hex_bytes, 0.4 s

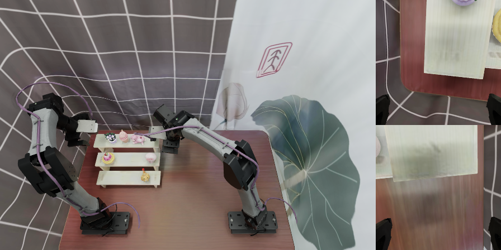R -93 822 436, -26 94 21, 8 -20 98, 89. L -449 789 451, 25 96 16, 7 15 -99, 89. Camera 994, -1 85 53, 100 1 0

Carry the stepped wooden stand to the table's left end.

7FB80E8118027F18020027F58047FF7F87FC7FD007
